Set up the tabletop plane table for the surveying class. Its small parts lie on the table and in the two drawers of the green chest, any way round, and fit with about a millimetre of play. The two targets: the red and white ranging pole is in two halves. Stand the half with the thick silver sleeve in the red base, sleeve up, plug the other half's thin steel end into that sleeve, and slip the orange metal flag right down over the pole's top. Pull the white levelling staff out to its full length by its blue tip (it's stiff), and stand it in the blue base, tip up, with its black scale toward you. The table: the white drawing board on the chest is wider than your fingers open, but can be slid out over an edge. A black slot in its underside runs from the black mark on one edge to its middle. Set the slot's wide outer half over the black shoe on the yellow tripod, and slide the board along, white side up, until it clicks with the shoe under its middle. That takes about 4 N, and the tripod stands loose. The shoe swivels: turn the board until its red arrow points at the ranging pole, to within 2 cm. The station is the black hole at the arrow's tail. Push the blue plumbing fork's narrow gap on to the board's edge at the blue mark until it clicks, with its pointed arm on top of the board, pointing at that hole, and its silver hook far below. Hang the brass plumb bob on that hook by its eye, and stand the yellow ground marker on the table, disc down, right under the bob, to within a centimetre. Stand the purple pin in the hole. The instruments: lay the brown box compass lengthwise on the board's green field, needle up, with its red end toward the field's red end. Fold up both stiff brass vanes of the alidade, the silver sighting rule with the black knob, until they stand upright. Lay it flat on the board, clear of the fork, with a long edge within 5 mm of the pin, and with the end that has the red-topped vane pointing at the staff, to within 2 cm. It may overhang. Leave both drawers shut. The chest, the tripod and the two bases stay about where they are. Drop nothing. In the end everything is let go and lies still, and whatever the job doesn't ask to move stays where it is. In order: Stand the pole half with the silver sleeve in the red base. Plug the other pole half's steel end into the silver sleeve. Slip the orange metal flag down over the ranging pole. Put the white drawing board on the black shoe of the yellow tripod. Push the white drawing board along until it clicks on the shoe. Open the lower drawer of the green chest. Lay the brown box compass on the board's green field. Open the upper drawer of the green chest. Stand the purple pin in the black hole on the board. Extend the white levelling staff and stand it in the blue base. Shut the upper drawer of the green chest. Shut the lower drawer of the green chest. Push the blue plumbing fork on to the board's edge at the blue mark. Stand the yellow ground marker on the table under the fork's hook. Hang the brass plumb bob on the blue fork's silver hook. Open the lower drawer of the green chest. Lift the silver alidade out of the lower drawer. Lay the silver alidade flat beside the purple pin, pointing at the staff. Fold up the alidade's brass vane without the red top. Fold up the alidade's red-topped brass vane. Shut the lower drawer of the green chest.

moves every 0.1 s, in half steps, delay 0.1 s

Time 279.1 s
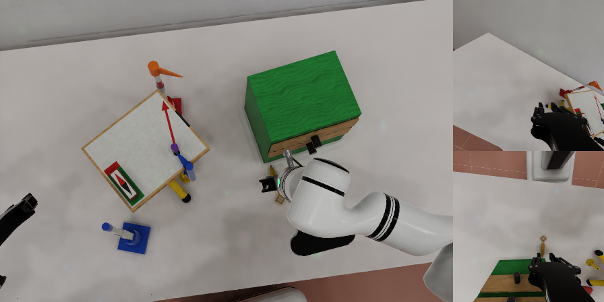C575 R527722299493597525403500475028e580648259 L424678279496585553582473550027e397604191

hold
hold
R500510502
R498520504
R498528504
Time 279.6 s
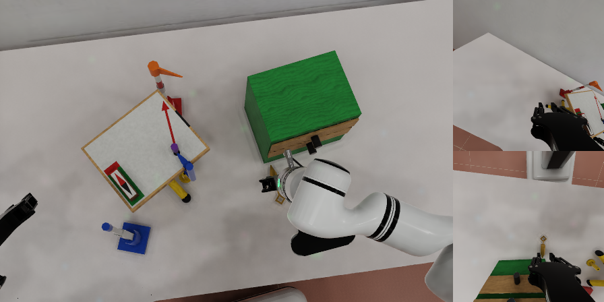C575 R527724300493596526403500475028e580648259 L424678279496585553582473550027e397604191

R496526502e501492514
R498522500e502488518
R501512506
R501510506
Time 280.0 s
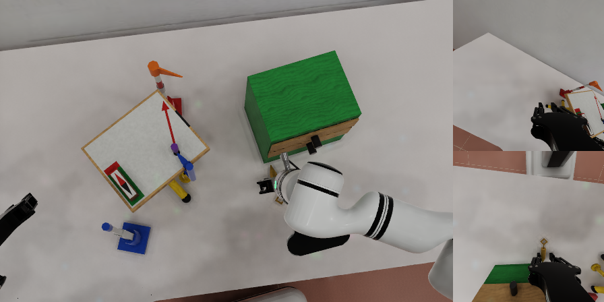C575 R526728300493596525403500475028e580647260 L424678279496585553582473550027e397604191

R500512502
R498514502
R500512500e501490514
R500510500e502488516
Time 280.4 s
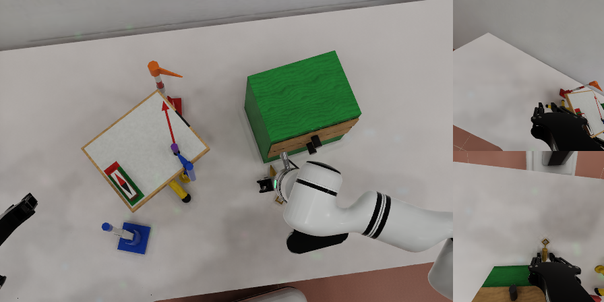C575 R526731300493597525403499475028e580647261 L424678279496585553582473550027e397604191

R501508506
R502506504
hold
hold
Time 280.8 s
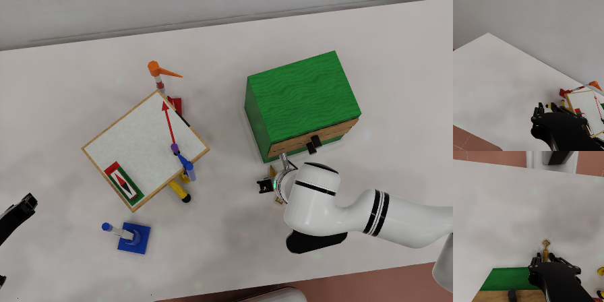C575 R526732301493596525403500475028e580646262 L424678279496585553582473550027e397604191

hold
R500500500498498500471
R500500500500498500471
R500498502500500500484
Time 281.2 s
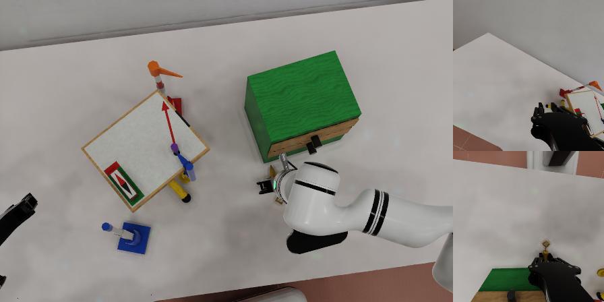C575 R526732300493597525403500474014e580646263 L424678279496585553582473550027e397604191

R500500502500500500487
R500500500500500500487
R500500500500500500487
R500488500
R500476500
R498470500502496498490
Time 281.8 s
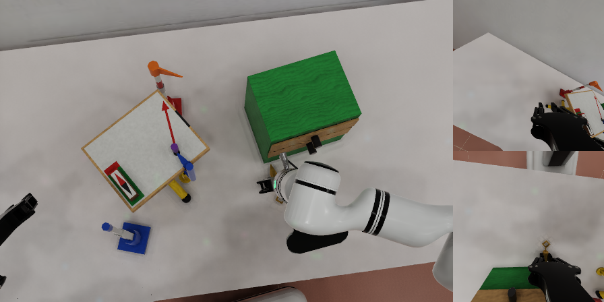C575 R526730300493597525403500474014e581645263 L424678279496585553582473550027e397604191

R496468500504490498490
R488478497508478499490e512486515
R487492493510468497490e515486512
R483496494512464497490
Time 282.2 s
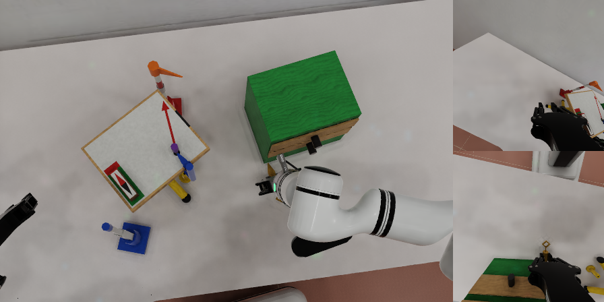C575 R524726299491596528408503460014e582644265 L424678279496585553582473550027e397604191

R482494498514464499490
R484494498512466499490
R486496499512466497490
R484496498514464497490
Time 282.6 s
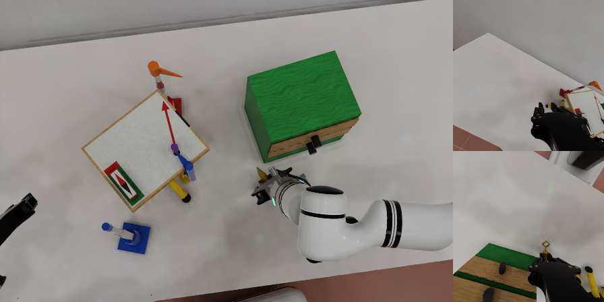C575 R521725298484593534422509438014e585642266 L424678279496585553582473550027e397604191

R482496498514464497490
R484496498514466497490
R484494498514466497490
R482494498515466495490
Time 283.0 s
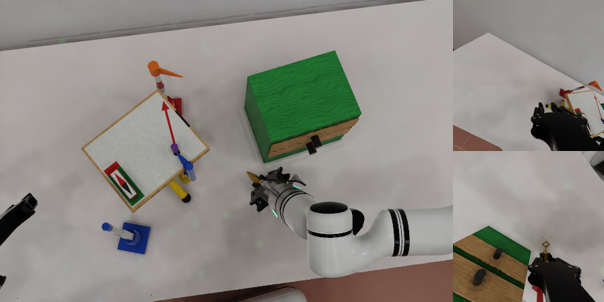C575 R517724297476590538440517422014e587640267 L424678279496585553582473550027e397604191

R482496498515466495490
R482494500517466496490
R486494503517466496490
R486494503517466496490
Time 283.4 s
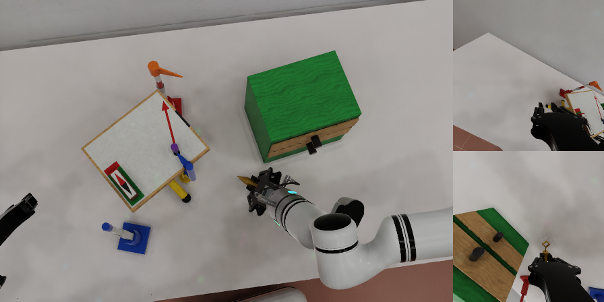C575 R514724297470586541462529412014e588638269 L424678279496585553582473550027e397604191

R487496505519466494490
R487496505519468494490
R485496505519468494490
R487496505519468492490
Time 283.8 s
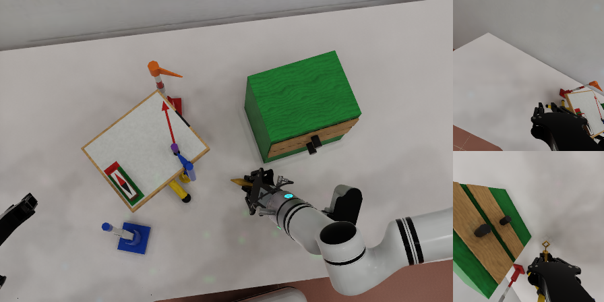C575 R511723297463582544486542410014e589636270 L424678279496585553582473550027e397604191

R489496507521468492490
R489496507521468492490
R489496507521470490490
R487496507521470490490
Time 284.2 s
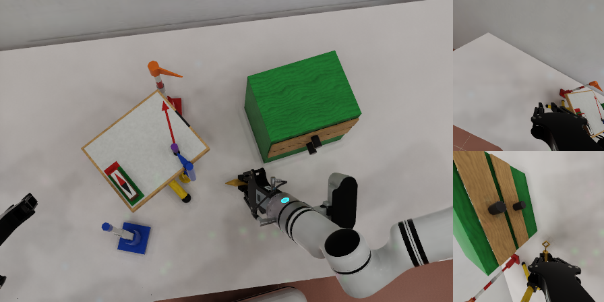C575 R509722298458578547509555417014e589635272 L424678279496585553582473550027e397604191

R487496505521470492490
R487496505521470492490e504498500
R491498507523470490490
R496500504513484495490
